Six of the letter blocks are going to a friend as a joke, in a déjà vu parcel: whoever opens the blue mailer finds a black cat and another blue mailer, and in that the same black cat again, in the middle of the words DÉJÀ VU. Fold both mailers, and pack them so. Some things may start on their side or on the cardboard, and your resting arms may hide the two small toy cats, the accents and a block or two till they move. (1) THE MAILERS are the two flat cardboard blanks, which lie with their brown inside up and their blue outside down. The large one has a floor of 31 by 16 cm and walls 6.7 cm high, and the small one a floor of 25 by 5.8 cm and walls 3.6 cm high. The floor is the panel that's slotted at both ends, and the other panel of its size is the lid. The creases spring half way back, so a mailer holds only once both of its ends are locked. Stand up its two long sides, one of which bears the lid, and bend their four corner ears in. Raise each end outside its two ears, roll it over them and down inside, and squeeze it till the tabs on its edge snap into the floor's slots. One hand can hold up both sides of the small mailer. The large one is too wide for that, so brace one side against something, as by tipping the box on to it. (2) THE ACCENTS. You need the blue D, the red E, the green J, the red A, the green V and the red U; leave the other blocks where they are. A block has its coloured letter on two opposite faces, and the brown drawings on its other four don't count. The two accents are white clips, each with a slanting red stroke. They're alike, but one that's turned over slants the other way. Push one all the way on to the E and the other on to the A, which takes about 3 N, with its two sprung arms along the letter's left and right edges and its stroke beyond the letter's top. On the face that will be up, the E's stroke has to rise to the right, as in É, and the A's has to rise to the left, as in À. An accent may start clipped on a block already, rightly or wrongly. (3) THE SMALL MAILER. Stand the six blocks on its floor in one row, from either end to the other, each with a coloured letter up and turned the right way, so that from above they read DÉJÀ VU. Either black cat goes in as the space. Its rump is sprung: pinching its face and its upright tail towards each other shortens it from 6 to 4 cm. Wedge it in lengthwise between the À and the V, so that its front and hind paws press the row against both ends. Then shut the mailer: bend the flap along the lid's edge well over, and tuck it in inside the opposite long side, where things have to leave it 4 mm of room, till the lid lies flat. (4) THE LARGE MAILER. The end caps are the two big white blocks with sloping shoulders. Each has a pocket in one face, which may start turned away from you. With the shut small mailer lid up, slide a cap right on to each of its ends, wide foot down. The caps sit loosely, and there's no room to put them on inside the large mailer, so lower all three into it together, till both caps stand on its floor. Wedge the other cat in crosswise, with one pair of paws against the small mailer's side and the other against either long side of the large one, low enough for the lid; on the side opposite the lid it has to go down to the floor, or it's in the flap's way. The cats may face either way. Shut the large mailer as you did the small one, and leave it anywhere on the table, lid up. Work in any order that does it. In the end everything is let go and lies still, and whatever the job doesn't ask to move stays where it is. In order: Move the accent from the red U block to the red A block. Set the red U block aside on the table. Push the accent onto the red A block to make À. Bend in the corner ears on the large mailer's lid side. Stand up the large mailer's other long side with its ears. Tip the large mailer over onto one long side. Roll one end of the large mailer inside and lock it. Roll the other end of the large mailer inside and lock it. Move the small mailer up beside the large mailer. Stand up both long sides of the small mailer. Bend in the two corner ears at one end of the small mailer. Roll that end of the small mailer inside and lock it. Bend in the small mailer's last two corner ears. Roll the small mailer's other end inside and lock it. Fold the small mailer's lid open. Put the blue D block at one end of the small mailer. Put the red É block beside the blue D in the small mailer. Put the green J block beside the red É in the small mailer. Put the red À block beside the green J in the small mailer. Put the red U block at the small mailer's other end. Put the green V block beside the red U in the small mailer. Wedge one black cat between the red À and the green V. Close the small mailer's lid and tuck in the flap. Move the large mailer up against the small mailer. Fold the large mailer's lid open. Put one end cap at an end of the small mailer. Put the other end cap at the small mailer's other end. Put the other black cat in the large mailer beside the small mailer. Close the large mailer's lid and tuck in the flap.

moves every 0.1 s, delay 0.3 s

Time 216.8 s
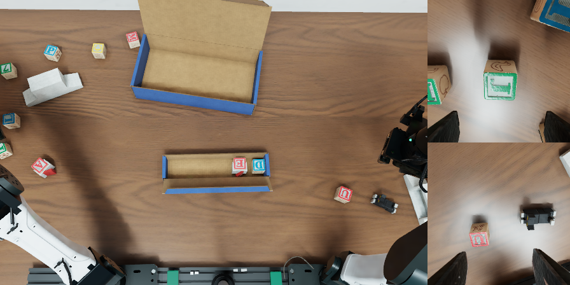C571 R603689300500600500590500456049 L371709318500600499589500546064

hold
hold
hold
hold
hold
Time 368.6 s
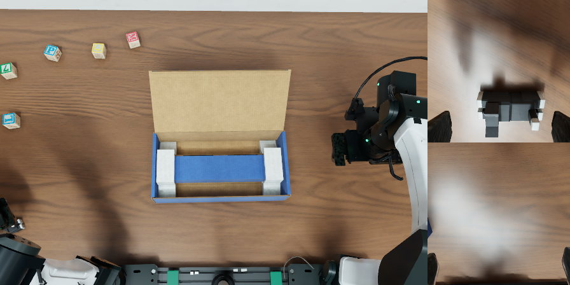C571 R583689304500600501600500503092 L380716271496600503586502551075

L512508495499500496500
L509507497499500497500
L505504498
L502502499
hold
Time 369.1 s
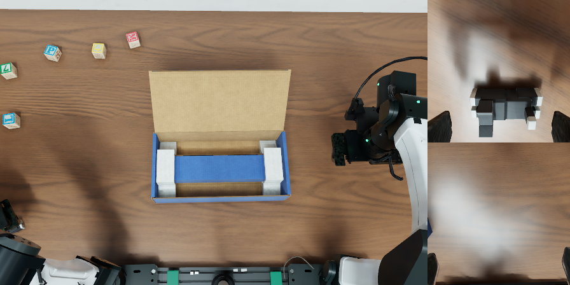C571 R583689304500600501600500503092 L382718270499600502586500551075

hold
hold
L500500500500499500460
L500500500500499500460
L500500500500499500460
L500500500500499500474
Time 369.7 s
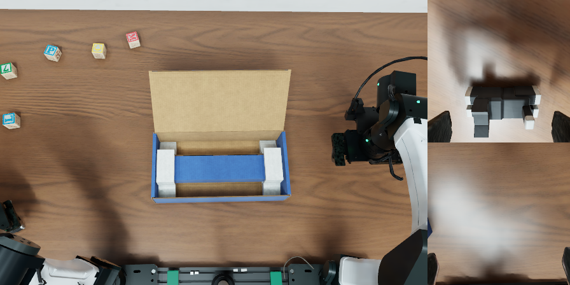C571 R583689304500600501600500503092 L382718269499600501586500551064

L496485506501501503486
L491469512503503507489
L509469514502511506489
L527471517502519505489
L548474522502529504490
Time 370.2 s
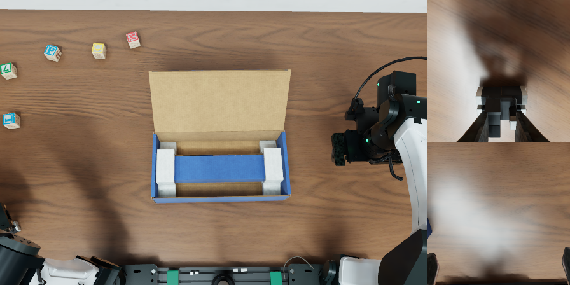C571 R583689304500600501600500503092 L383718269500600501586499551022

L564479524501535502490
L569478527501538502490
L569477528502538503490
L570477528502536502490
L571477528503535502490
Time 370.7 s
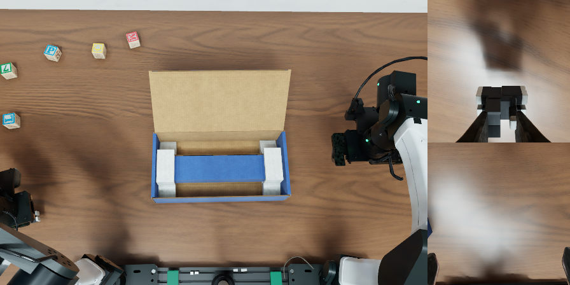C571 R583689304500600501600500503092 L403709277498600502599501516022

L572475529504534501490
L573473529504533501490
L573474529503533501490
L572475532503533500490
L573479530502534500490
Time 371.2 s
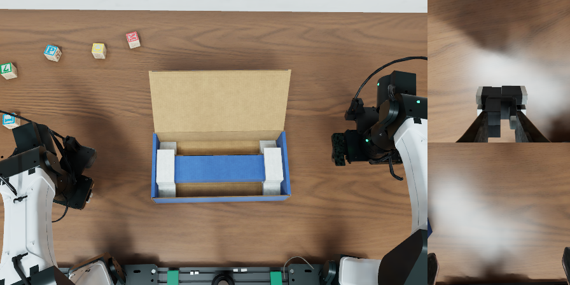C571 R583689304500600501600500503092 L435702287501600502592500460022

L574482528501536500490
L575481528503538500490
L576481529503539500490
L576481529504541500490
L576482529504542500490
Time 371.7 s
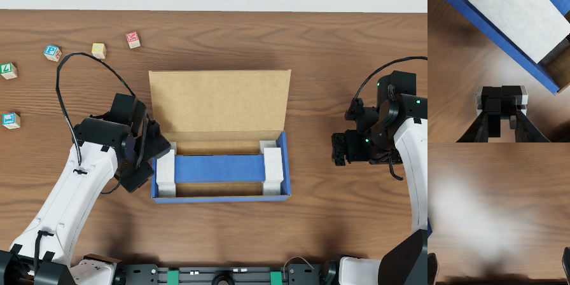C571 R583689304500600501600500503092 L466696298502600501558500419022

L568483528504538499490
L561485527504535499490
L537489528503523500490
L518493530502513500490
L503500527500506501490
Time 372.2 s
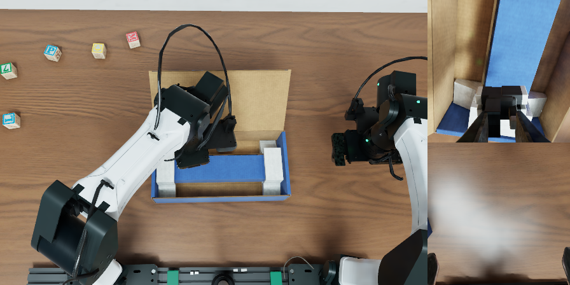C571 R583689304500600501600500503092 L496693309503600501512501401022

L498505523499503501490
L497507516
L500507510501501500490
L503501507
L503498505
